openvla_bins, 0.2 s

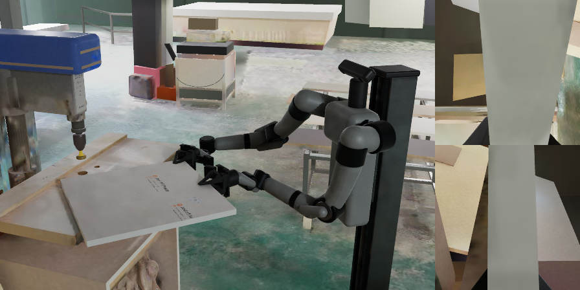R -153 74 1865, -47 30 -83, 0 -94 -34, 18. L -52 139 1685, -83 21 -51, 2 93 36, 22. Base. Camera 718, 0 -94 -34

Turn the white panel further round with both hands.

128 128 128 128 128 128 0 130 120 132 127 129 133 141 128 128 128
